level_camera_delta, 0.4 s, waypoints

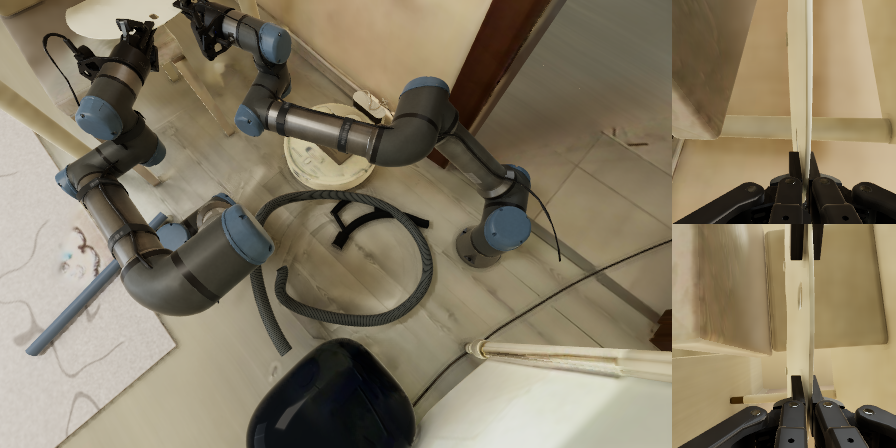R -405 538 785, -87 4 50, 0 -100 9, 5. L -460 530 702, 7 10 99, 0 -99 10, 4. Camera 1038, -1 94 34, 100 1 0

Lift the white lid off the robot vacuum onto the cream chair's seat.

R484525506505490500496 L492527501505490500496
